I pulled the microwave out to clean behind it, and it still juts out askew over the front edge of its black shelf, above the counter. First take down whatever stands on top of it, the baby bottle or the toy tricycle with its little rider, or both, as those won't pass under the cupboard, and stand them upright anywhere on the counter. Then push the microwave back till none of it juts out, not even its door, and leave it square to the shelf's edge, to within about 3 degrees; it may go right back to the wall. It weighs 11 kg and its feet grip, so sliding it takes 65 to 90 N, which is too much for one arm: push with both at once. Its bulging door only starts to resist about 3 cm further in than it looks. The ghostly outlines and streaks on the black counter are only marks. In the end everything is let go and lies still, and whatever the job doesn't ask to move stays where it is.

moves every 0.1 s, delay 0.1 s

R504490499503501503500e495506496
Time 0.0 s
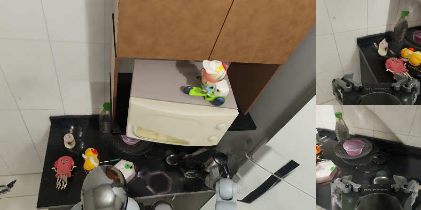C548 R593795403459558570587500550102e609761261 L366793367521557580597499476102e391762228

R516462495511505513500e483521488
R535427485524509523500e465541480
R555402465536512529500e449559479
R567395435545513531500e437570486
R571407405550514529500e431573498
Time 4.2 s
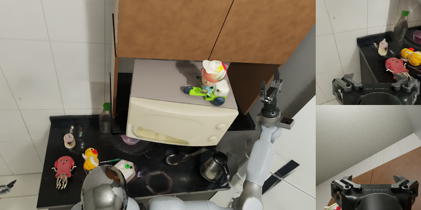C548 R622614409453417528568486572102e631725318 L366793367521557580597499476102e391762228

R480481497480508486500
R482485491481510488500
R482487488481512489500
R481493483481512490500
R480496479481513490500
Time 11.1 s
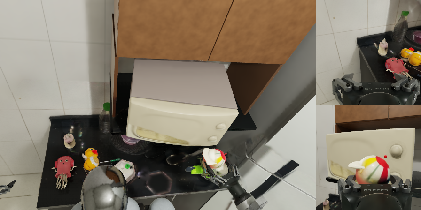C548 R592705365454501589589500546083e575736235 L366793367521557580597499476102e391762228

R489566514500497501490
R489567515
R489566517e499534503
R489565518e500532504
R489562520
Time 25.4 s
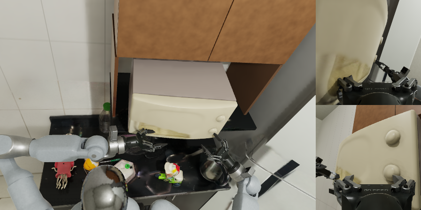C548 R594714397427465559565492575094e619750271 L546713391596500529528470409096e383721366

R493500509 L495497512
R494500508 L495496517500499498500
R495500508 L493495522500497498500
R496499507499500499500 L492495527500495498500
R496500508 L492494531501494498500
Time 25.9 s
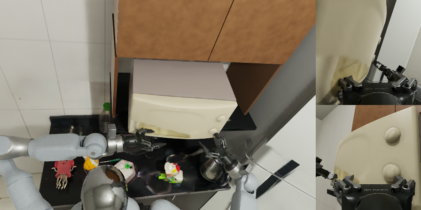C548 R592713400427465559565492575094e620750272 L545712391597499525524470408095e381722365

R496500509 L491493533501493498500
R496501510 L491493534500493498500
R496501510 L491493535500492498500
R497501509 L489492536500492498500
R497502511 L490492534500492498500
R497502512 L490491536500491498500
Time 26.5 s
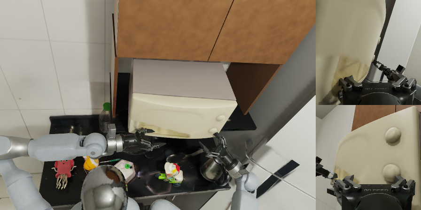C548 R592713400427465559565491575094e621749273 L545712391597499525524471407094e381722365

R497502514498499501500 L492491535500492498500
R498501515 L492490534500492498500
R498502515 L493490534500492498500
R498502516499499500500e507502513 L493491533500492498500
R499501520e509502517 L494491533500492498500
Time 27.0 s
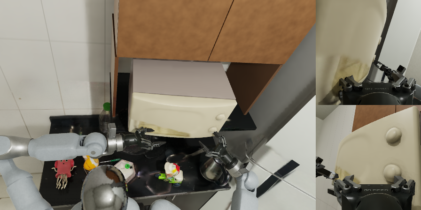C548 R593713402426465558564491576094e622749275 L545712393596499526525471408093e381722365

R498501518 L494491534500492498500
R497499529e514500525 L494491535500491498500
R496500520498498500500 L494491536500491498500
R495498530498498500500e515501527 L495489540500490498500
R500500500500500500500 L500500500500500500500
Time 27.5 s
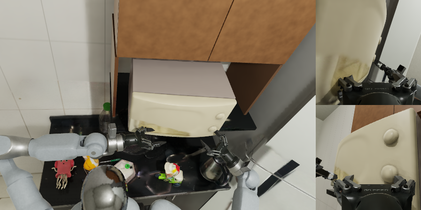C548 R594713401426465558564491576094e622749276 L545713393596499528526471408095e382722365

R500500500 L500500500
R501500496 L500499505
R503500496
hold
hold
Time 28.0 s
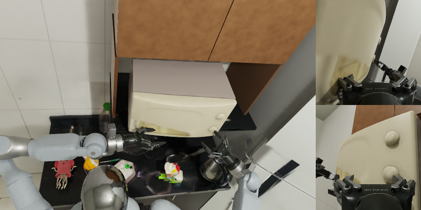C548 R595713400426465558564491576094e622749275 L545712393596499527526471408095e381722365

R500501503 L498501506500499500500
R501500505 L497499512
R502499507 L495496515500498500500
R502498507 L495495517500497499500
R502498507 L493494522499496499500
R502498506 L492493528499494498500
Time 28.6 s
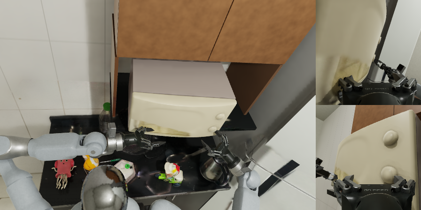C548 R595712402426465557564491577094e623749276 L545713393597500526525471408095e381722365

R502498506 L491493531500493498500
R502498506499501500500 L489492536500492498500
R502499508 L488492541500491498500
R502499509 L487491543500491497500
R502500509 L486491546500490497500
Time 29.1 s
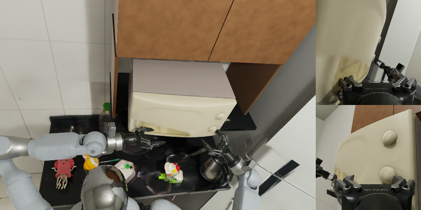C548 R595712403426465557563491577093e623749277 L544712393597500526524471408094e381722365

R502500509 L486491547500489497500
R502500509 L485487554500488497500
R502500511e503505506 L485486557500488497500e497501498
R502500512e504505508 L487487549500490497500
R502500512 L483479572500485496500
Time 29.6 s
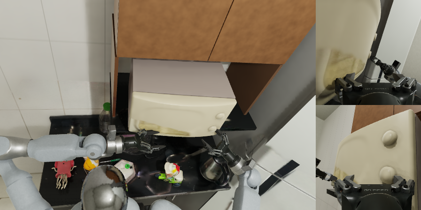C548 R595712403425465557563491577092e623749278 L545713391597500525524471407095e381722365

R502499513 L487484549500489497500
R502500511 L483475572500485496500
R502500513 L488483548500490497500
R502500511 L485475566500486496500
R500500500500500500500 L500500500500500500500
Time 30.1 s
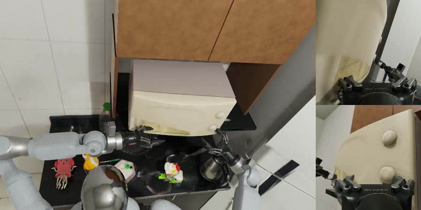C548 R595712404425465557563491577093e624750279 L545715390597501524523471407095e381722365

R500500500 L500500500500500500500
L501503493
L501503490
L500501498
hold
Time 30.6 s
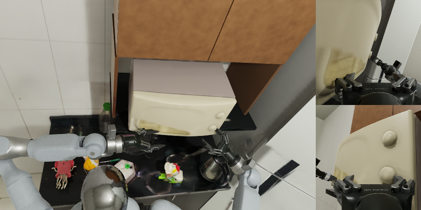C548 R595712404426465557563491577094e624750279 L545715390597501524523471407095e381722365

R500501501 L499500505
R500500502 L498498511500499499500
R500498502 L497496517500497499500
R500497503 L497497513
R501497503 L496496514500497499500
R501498504 L496496515500497499500
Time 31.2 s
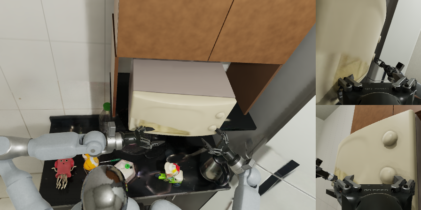C548 R595711404425465557563491577094e624750279 L544713394597500526525471408095e381723365

R501498504 L496496516500497499500
R501498505499501500500 L495495521500496498500
R501498507 L494495527500495498500
R501499507 L493494531500494498500
R501500508 L491493538500492498500
